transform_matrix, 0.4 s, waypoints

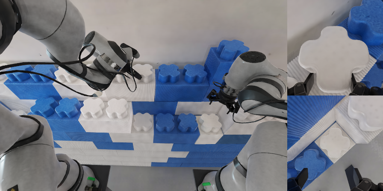R 357 -373 998, 13 -11 -99, -65 -76 0, 89. L 518 81 1083, 39 -43 -81, -71 -70 3, 70. Camera -106 2 1603, 67 4 -74, 4 -100 -2
right matrix: 0.751 -0.647 0.132 0.357 -0.638 -0.763 -0.106 -0.373 0.169 -0.004 -0.986 0.998; gripper: 0.089
left matrix: 0.585 -0.711 0.390 0.518 -0.567 -0.702 -0.430 0.081 0.580 0.030 -0.814 1.083; gripper: 0.070

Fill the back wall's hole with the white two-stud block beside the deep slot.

right matrix: 0.751 -0.647 0.132 0.357 -0.638 -0.763 -0.106 -0.373 0.169 -0.005 -0.986 0.998; gripper: 0.090
left matrix: 0.565 -0.723 0.396 0.476 -0.546 -0.689 -0.477 0.133 0.618 0.053 -0.784 1.172; gripper: 0.090
